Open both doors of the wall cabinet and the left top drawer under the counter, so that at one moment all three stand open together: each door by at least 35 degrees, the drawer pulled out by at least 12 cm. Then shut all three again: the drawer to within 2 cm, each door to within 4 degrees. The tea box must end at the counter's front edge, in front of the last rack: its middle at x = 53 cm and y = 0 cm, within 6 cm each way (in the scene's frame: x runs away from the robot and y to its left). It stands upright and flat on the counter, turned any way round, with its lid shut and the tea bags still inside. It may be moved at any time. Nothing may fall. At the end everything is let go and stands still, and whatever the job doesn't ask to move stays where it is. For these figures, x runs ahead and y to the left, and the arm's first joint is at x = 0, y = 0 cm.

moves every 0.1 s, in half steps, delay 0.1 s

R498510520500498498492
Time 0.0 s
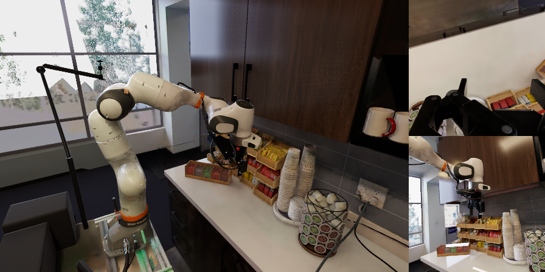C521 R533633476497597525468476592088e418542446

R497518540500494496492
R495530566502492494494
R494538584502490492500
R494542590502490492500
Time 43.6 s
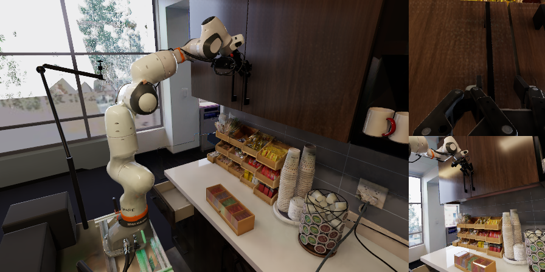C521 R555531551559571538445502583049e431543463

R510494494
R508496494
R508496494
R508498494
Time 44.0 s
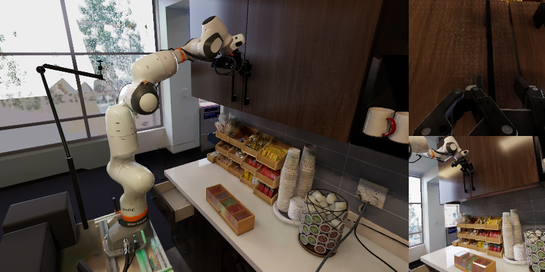C521 R555531551559571538445501583049e432544463

R506498496
hold
hold
hold
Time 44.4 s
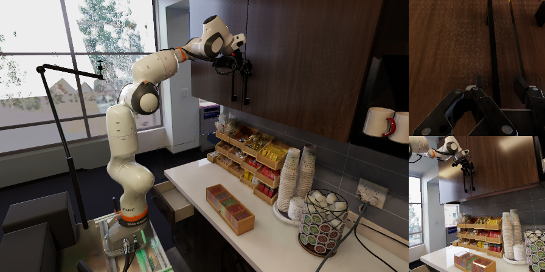C521 R556530550559571539445500584049e432544463

hold
hold
R498500496500502500460
R500502492500502500460
R500502492500502500460
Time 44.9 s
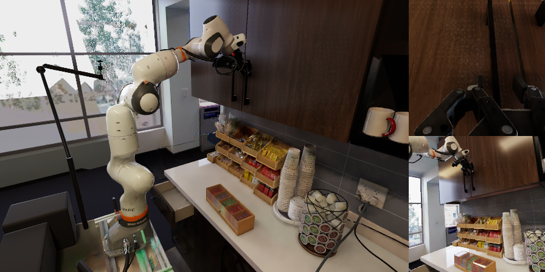C521 R556530550559571539445500584041e432544464

R500502492500502500465
R498502494500502500475
R496502496502500500486
R484502492500496500491
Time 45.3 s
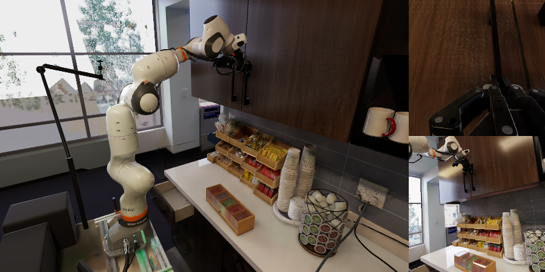C521 R557530549559571538446500584010e432544463

R472502485500494500491
R455502471500490500491
R439502459500486500491
R423502444502480500491
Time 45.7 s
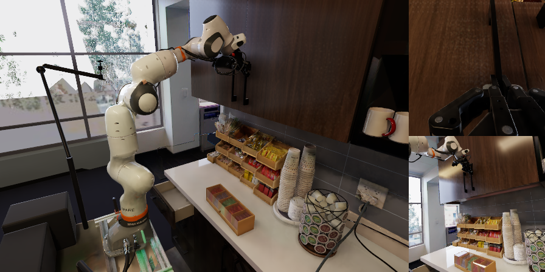C521 R555530548558571539444500583010e430543461

R412502434502478500491
R406502426502476498491
R406502420502476498491
R427502438502480498491
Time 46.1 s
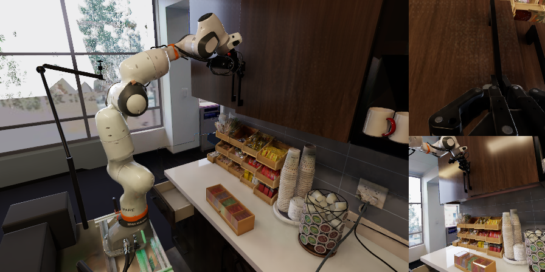C521 R544530539554572544436500577010e422542451

R429500436504480498491
R431500436504480498491
R447500449504484498491
R443500443504484498491
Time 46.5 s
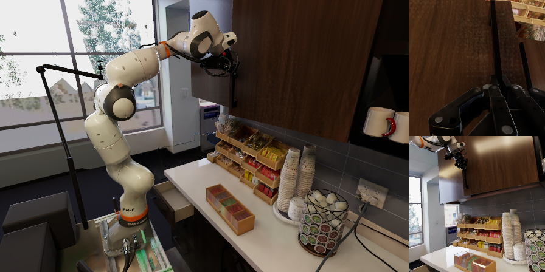C521 R535530530549572549429501571010e414542442

R441500437504482498491
R451500449504486498491
R447500439504482498491
R442500433504482500491
